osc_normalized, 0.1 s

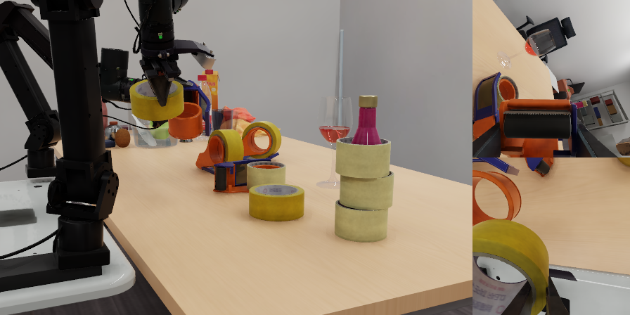R 190 -66 214, 13 32 -94, -6 -94 -33, 12. L 300 100 201, 84 -54 -10, -15 -41 90, 60. Camera -103 -1048 288, 41 89 -18, 91 -42 0

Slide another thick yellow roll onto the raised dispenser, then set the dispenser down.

[0.015, 0.009, 0.000, 0.006, -0.011, 0.002, 1.00, 0.000, 0.000, 0.000, 0.000, 0.000, 0.000, 0.56]
